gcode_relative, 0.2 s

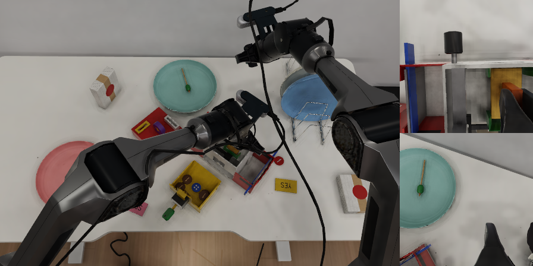R 544 -158 206, 47 15 -87, 34 -94 2, 35. L 349 -118 113, 24 -20 -95, -63 -78 0, 10. Camera -2 1 854, 44 -2 -90, -1 -100 2

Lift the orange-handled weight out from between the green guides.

T1 G91 G1 X0.0 Y0.0 Z0.0 A0.0 B0.0 C0.0 S35.2
T2 G91 G1 X-0.3 Y0.8 Z22.8 A0.0 B0.0 C0.0 S0.8
